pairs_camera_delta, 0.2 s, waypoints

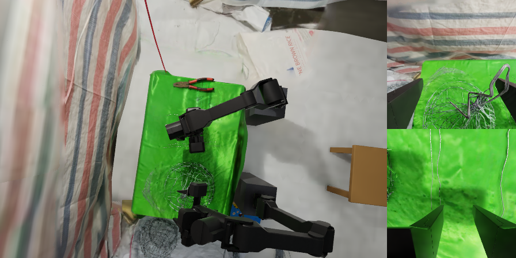R 11 21 967, 4 24 97, -9 -97 24, 34. L -49 251 730, -75 -8 66, 15 -99 5, 86. Camera 1024, 0 -6 -100

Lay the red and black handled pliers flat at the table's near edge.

R: position x=-11 y=-44 z=-28 rotation rx=+2.2 ry=-0.2 rz=+1.1 grip=+20 | L: position x=+0 y=+0 z=+0
